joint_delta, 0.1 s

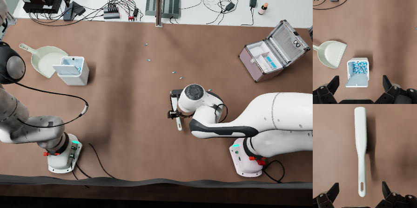R joints 30 -16 43 -152 11 142 57, 143 -130 152, 9 1 -100, 13 -99 0, 89. L joints 6 5 -12 -83 3 91 -5, 592 493 470, 4 2 -100, -1 -100 -2, 90. Camera -214 8 1131, 40 0 -91, 2 -100 1

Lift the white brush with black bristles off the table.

R497504501500498505501500
